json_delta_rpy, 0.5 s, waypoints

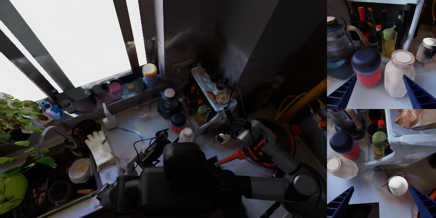R 349 -309 311, 57 17 -81, 30 -95 1, 103. L 357 -17 199, 70 -66 -28, -68 -73 0, 87. Camera -88 41 1352, 48 0 -88, -5 -100 -2

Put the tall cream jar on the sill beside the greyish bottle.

{"left": {"position": {"x": -39.7, "y": -30.6, "z": -3.1}, "rotation": {"roll": -0.4, "pitch": -1.1, "yaw": -6.3}, "grip": 0.86}}
